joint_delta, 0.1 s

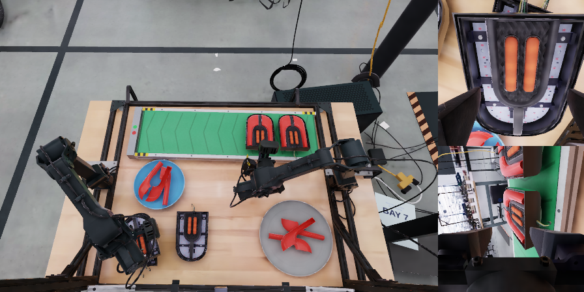R joints 10 112 71 -72 63 28, 100 -155 135, 91 -1 -41, -40 8 -91, 59. L joints -50 94 76 -70 1 18, -229 274 135, -3 -1 -100, -38 93 0, 70. Camera -299 3 1034, 41 1 -91, 1 -100 0

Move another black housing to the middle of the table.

R501496507483502508501 L500500500500500500501
